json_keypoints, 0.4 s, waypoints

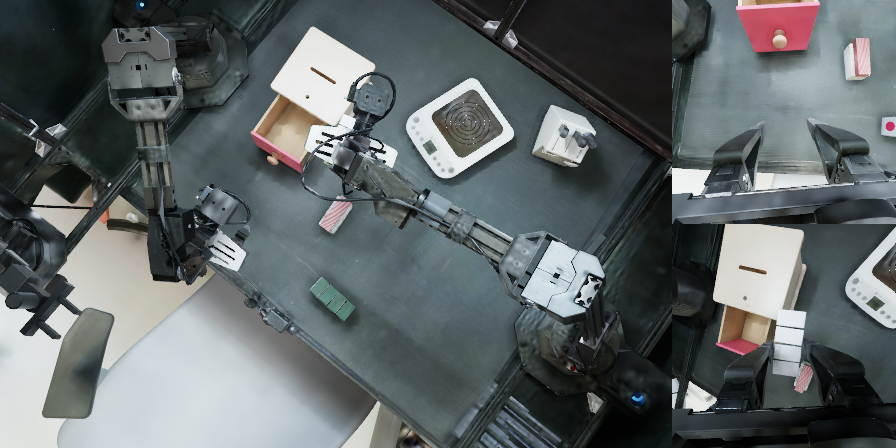R 13 97 160, 33 37 -87, 38 -89 -23, 39. L -222 185 81, 59 8 -80, 10 -99 -2, 56. Camera -243 -85 1218, 12 9 -99, 61 -79 0
{"right": {"points": [-26.0, 52.6, 264.7, 2.1, 123.0, 167.1, 24.6, 70.6, 153.4]}, "left": {"points": [-293.6, 175.9, 177.0, -218.7, 147.4, 80.1, -226.2, 222.7, 81.7]}}

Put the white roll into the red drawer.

{"right": {"points": [-39.6, 88.8, 283.8, -18.7, 147.2, 178.8, 14.5, 118.5, 178.6]}, "left": {"points": [-293.4, 176.1, 177.9, -218.7, 147.3, 80.8, -226.1, 223.1, 82.5]}}
